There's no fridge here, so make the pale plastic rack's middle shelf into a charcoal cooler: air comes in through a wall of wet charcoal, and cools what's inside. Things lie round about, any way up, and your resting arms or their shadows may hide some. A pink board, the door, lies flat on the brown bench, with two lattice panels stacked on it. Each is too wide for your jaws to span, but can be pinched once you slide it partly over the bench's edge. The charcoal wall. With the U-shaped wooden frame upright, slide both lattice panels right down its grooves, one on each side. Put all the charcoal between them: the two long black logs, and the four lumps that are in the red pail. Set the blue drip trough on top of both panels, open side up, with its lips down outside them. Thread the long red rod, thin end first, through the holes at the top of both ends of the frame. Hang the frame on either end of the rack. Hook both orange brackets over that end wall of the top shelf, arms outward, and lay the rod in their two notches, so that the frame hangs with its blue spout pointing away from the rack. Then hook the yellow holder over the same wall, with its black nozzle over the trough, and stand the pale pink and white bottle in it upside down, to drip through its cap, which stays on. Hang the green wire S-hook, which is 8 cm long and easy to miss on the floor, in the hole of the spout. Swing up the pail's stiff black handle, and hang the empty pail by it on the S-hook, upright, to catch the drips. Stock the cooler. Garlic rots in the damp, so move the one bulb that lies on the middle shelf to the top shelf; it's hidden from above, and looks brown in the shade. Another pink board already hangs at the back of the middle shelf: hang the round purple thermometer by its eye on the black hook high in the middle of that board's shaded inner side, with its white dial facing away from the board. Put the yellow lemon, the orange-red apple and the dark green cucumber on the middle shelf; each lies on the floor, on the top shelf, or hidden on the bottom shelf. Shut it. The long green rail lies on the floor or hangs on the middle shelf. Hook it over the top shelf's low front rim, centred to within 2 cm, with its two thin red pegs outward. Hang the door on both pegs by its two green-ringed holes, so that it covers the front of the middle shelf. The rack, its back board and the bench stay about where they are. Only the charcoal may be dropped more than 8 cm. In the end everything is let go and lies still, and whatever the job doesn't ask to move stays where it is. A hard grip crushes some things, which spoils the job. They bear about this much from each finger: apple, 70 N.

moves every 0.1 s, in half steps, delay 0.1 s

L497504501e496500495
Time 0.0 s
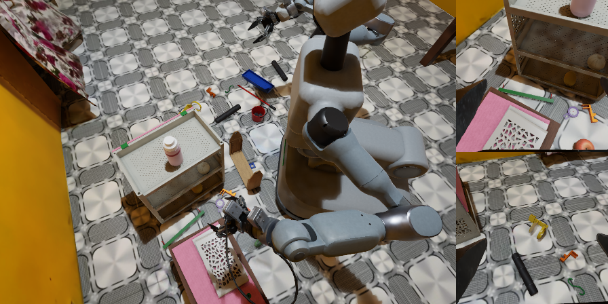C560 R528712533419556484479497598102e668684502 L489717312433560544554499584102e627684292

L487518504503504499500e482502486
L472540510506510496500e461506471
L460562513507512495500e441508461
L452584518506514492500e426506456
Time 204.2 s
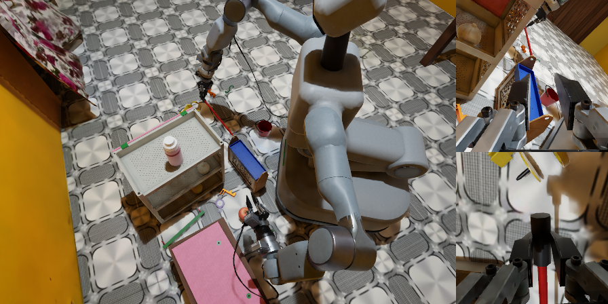C560 R463794506478596486580526553018e516641494 L523756341474516595571437531023e567657271

R500500496
R502500492
R503500490e515496532
R504500493e521498547
R500498491496502498490
R502498487
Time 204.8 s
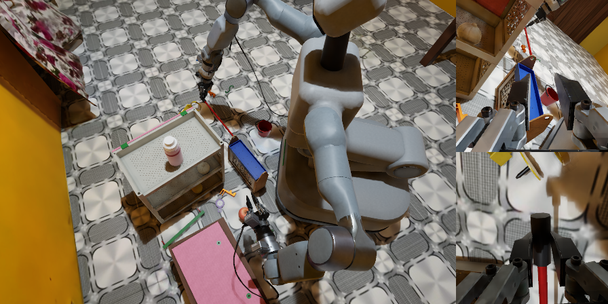C560 R464794504479597485581526553018e518641499 L523756341474516595571437531023e567657271

R502498492e518500534
R503500495e521500542
R503498490
R504498488
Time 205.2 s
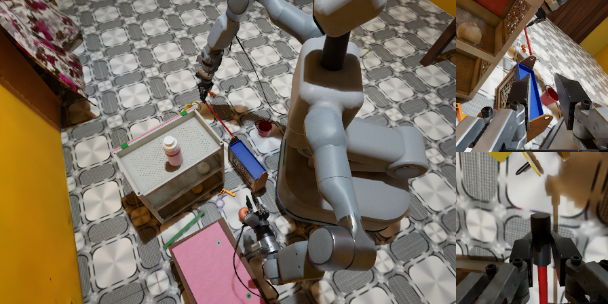C560 R464794503479597485581526553018e520641503 L523756341474516595571437531023e567657271

R509498491
R505498494
R505498494e507498513
R506498492e507498513
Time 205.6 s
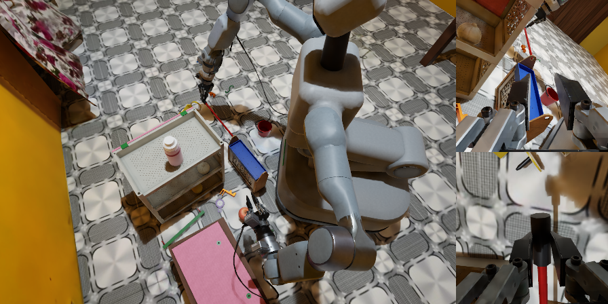C560 R465794502479597485580526553018e520640504 L523756341474516595571437531023e567657271

R509498491
R505500494
R505500496
R508500493
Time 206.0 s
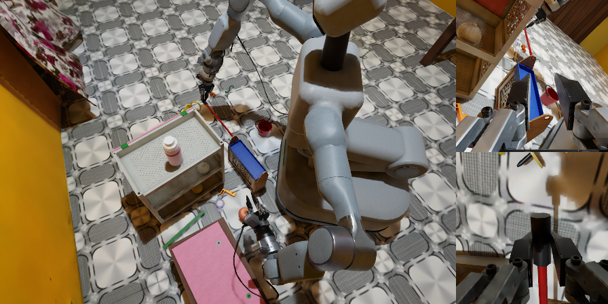C560 R466794501479597485581526553018e521640504 L523756341474516595571437531023e567657271

R509498491
R506498492
R502498496
hold
